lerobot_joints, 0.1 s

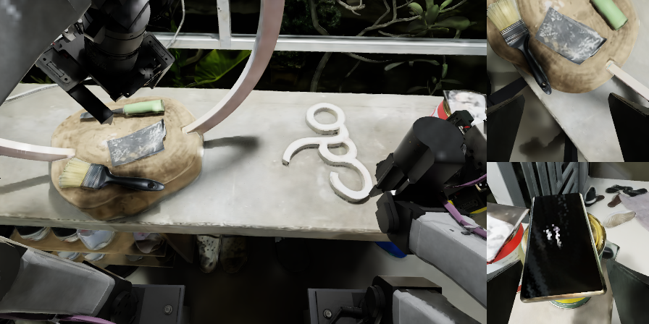R joints 0 64 14 44 76 8, 224 -393 166, 24 -97 -2, -97 -23 -4, 86. L joints -22 90 101 -91 -35 -74, 285 191 260, 33 49 -81, 82 -57 0, 87. Camera -9 0 586, 49 2 -87, 2 -100 -1
{"right_j1.pos": -0.2, "right_j2.pos": 64.2, "right_j3.pos": 14.2, "right_j4.pos": 43.8, "right_j5.pos": 76.2, "right_j6.pos": 8.4, "right_grip.pos": 99, "left_j1.pos": -21.8, "left_j2.pos": 90.5, "left_j3.pos": 100.5, "left_j4.pos": -91.2, "left_j5.pos": -35.1, "left_j6.pos": -74.3, "left_grip.pos": 100}

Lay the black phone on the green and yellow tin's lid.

{"right_j1.pos": -0.2, "right_j2.pos": 56.7, "right_j3.pos": 14.6, "right_j4.pos": 42.9, "right_j5.pos": 75.2, "right_j6.pos": 9.0, "right_grip.pos": 100, "left_j1.pos": -21.8, "left_j2.pos": 90.5, "left_j3.pos": 100.5, "left_j4.pos": -91.2, "left_j5.pos": -35.1, "left_j6.pos": -74.3, "left_grip.pos": 100}
